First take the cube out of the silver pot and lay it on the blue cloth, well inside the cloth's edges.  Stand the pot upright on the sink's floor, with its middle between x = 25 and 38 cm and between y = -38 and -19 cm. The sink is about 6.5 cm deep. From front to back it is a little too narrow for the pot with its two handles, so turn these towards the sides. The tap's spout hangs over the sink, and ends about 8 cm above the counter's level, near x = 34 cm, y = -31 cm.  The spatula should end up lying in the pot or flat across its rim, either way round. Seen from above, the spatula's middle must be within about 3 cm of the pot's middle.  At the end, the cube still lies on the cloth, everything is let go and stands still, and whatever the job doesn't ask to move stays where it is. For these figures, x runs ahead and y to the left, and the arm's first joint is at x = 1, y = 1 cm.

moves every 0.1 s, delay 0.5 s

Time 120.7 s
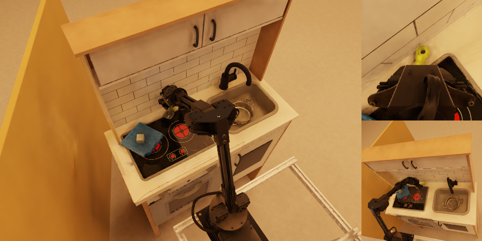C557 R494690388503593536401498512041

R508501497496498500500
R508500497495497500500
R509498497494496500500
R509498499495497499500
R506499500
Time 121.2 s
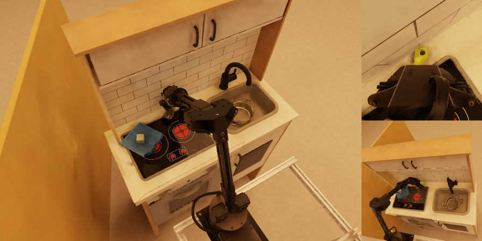C557 R495691389502594534400499507041

R503500499
hold
hold
R499502503
R497503505500501500500
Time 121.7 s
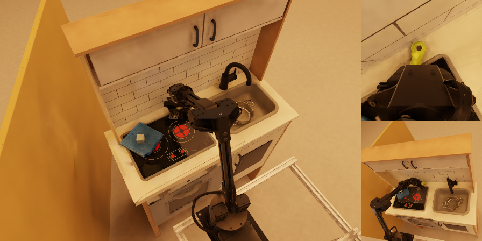C557 R499692387500596527400500500041

R496504507
R497504505
R500505505501501499500
R502504506
R502503508
R502503506
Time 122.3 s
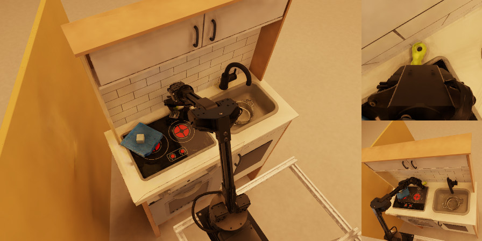C557 R499691389500596527400500501041

R502503504501501499466
R501503502500500499466
R500503501500499499479
R501504501500500499491
R501503501500500499491
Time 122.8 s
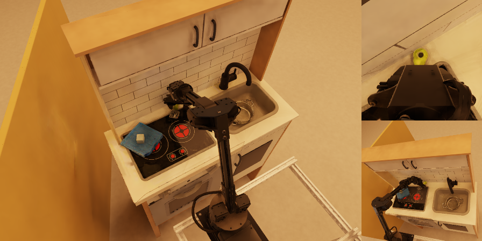C557 R498691391500596528400499503041

R500503501500500499491
R500503500
R500502501
R500502500
R500502500
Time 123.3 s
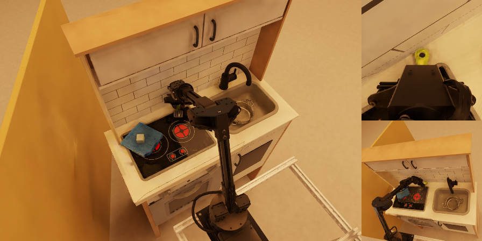C557 R499691391500596529400499503017

hold
hold
R500502499
hold
R501487493
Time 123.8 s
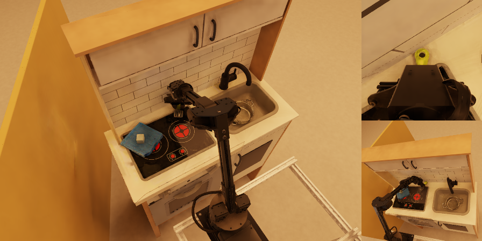C557 R499691391501596529400500503017

R502473486
R512465487501501501490
R524463489502502501490
R533476495503504501490
R540488498502506501490
R540495500502506502490
R524493500502505502490
R523493501503505502490
R528494502504504502490
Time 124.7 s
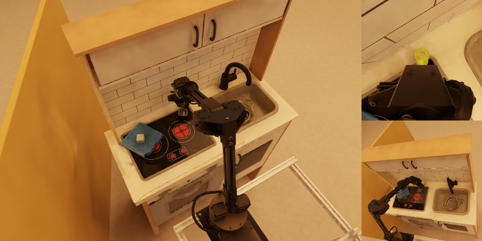C557 R505683388503596529400502504017

R536495502504505502490
R526493502503505502490
R524493501503505502490
R529494502504504501490
R536494503504505501490
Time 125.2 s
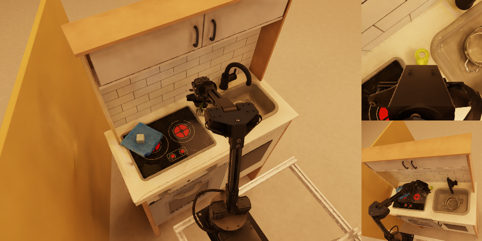C557 R520684388506596527401503510017

R526494502503505501490
R524495502503505501490
R528496503504504501490
R535496503504505501490
R527496502503505502490
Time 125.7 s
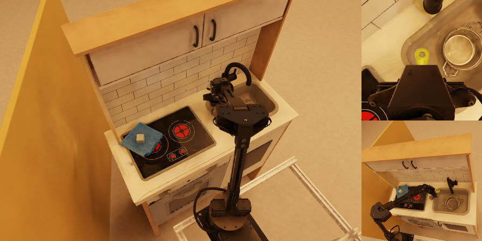C557 R535685389507596529401503516017

R523503506504504501490
R524511510504503501490
R520512509503503501490
R515514508502504501490
R507515511503502501490
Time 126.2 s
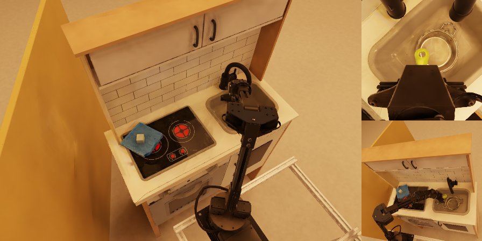C557 R550686388509595529403502523017

R502516510
R501508507
R501504507
R501503508503500500490
R501504507
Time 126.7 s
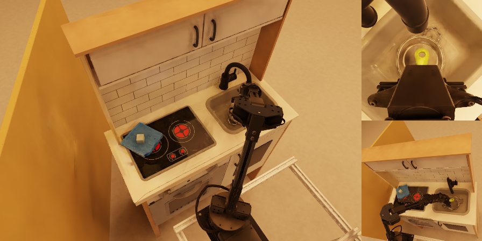C557 R559694392510595530404501527017

R500502507
R500500507503501500490
R500500507503501500490
R501501506503500500490
R500502505
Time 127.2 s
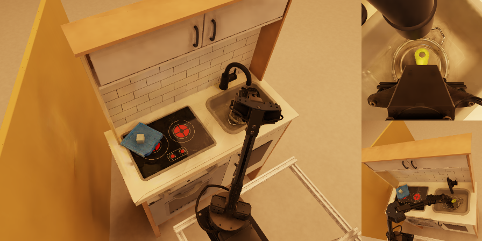C557 R560701393509595529404501526017

R500501504502501500515
R500500501501501501515
R499498501501500501512
R500493503
R500493503
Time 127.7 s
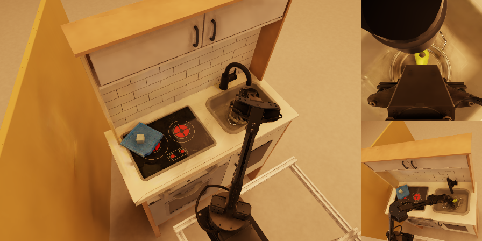C557 R560703396510594532403501526017

R499493503
R500494503
R500496501
R500497501
R500498501
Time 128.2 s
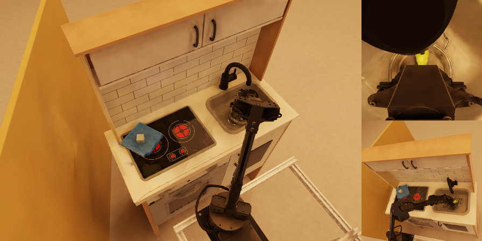C557 R560705395509595530403501526031

R500498501
hold
hold
hold
R497483494
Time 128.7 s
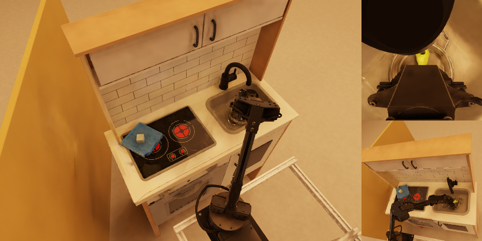C557 R560705395509595530404500527031

R494465488
R492455485
R492457483
R483466476
R475472470498500499500
R469484468496499499500
R467491471496497498500
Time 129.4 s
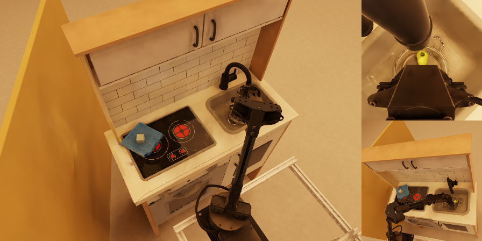C557 R560695395510593535404500527031

R471497473496498498500
R471497473497498499500
R472496474497498499500
R474496476497498498500
R482498483497498498500
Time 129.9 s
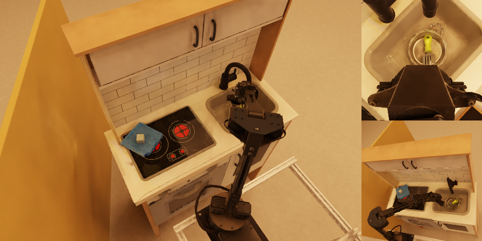C557 R551681383510594534404500529031

R485500485497498498500
R487499485497499498500
R487500485497498498500
R489500487497498499500
R492500489497498499500
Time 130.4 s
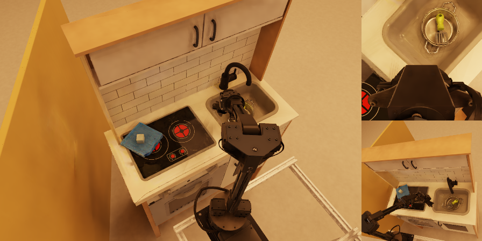C557 R539679373511594532404501529031

R493500490497499499500
R493501490497500498500
R493501491497499498500
R494501491497498498500
R495501491
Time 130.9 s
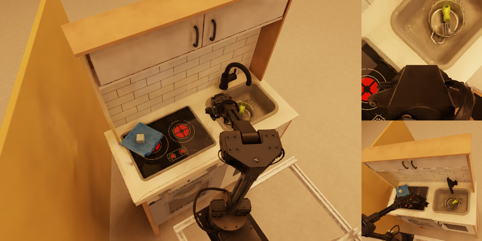C557 R533678368511594531404502528031

R498501493
R499502495
R500502495
R500503495
R500502496
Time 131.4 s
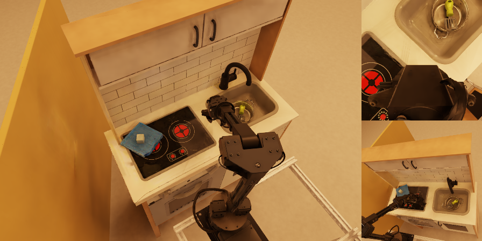C557 R531677365511595530404502528031

R500502496
R500502497
R500501498
hold
hold
hold
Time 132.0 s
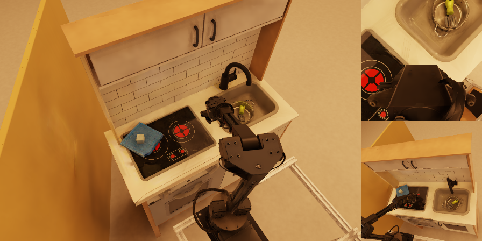C557 R530677365512595529404503528031

hold
hold
hold
hold
hold
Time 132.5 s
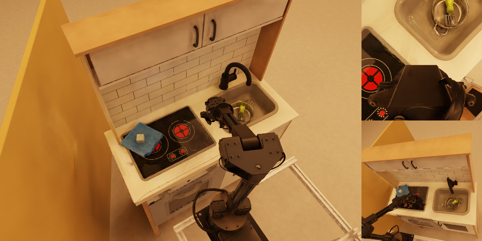C557 R530678364512595528404504527031

hold
hold
hold
hold
hold
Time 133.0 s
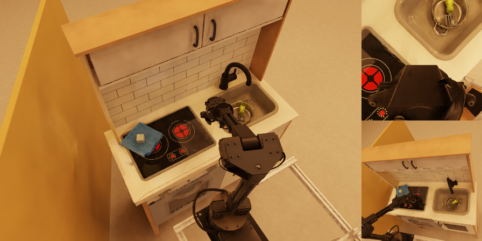C557 R530678364512595528404504527031

hold
hold
hold
hold
hold
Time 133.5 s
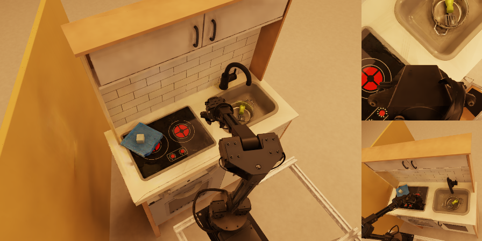C557 R530678364512595528404504527031

done
